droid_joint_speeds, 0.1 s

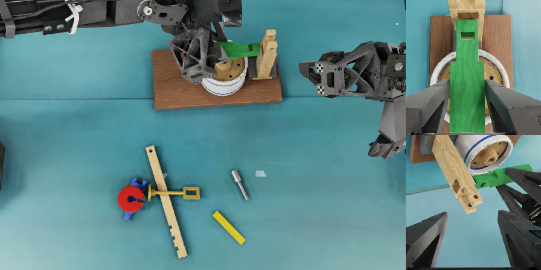R joints -19 -30 50 -19 28 -114, 136 -173 197, 37 59 -72, -41 80 44, 42. L joints 26 18 8 -26 31 40, 198 -31 127, 4 -60 -80, -100 -8 0, 30. Camera -157 4 837, 27 0 -96, 0 -100 0

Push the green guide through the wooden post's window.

[0.00, 0.00, 0.00, 0.00, 0.00, 0.00, 0.35, -0.03, 0.04, -0.07, 0.05, 0.01, -0.07, 1.00]
